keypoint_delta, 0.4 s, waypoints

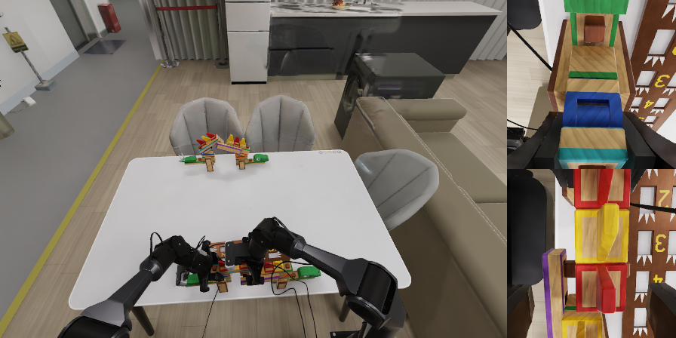R -13 755 283, -21 98 -3, -10 1 99, 79. L -110 788 279, 51 86 5, -11 1 99, 31. Camera 907, 0 72 69, 100 0 0

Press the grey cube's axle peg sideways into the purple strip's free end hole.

R500500500501500496499500505 L499501502503500471496501533
